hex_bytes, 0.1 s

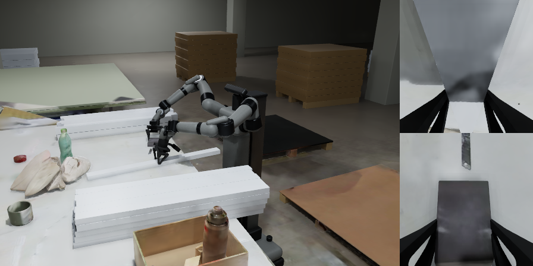R -296 824 2123, -3 79 -62, -100 -2 3, 66. L -234 823 1798, -28 95 -13, 44 0 -90, 46. Base. Camera 848, 0 34 94, 100 0 0

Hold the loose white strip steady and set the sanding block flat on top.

8057F380E80A7FF82064B800800800800800800A33800800800
